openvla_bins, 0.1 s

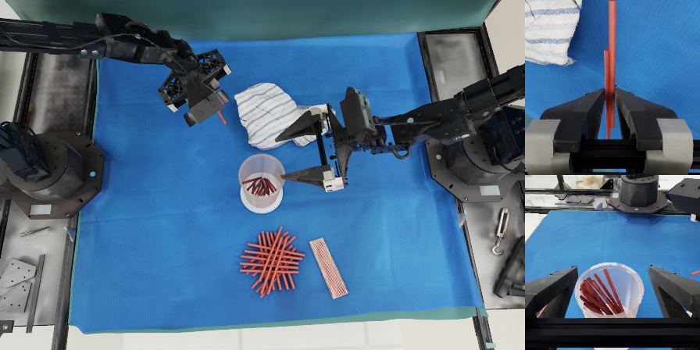R 39 -32 642, -96 20 18, -14 -94 32, 67. L -121 -180 805, 23 20 95, -84 54 9, 8. Camera 795, 1 -32 -95

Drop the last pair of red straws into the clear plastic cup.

133 127 126 128 128 128 254 132 132 119 127 136 115 0
